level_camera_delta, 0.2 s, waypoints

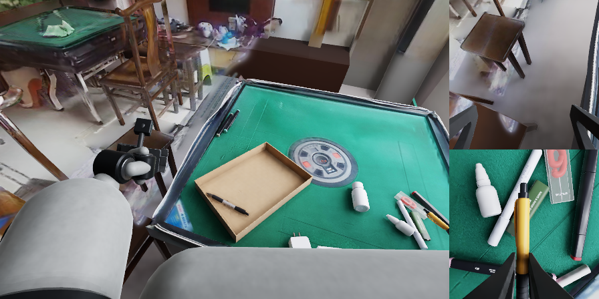R 552 530 233, -13 94 33, 93 0 38, 12. L -245 501 465, -13 66 74, 98 20 -1, 89. Base. Camera 605, -1 72 70, 100 1 0

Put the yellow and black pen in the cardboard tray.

R500500500500500500488 L500500500 B500500500
